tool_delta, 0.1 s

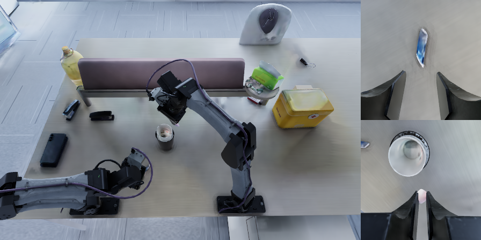R -26 744 480, -33 92 20, 51 0 86, 11. L -184 892 294, 34 71 62, 88 0 -48, 46. Camera 954, 0 84 55, 100 0 0

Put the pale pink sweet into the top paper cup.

R515490516499501502489 L500500500500500500499
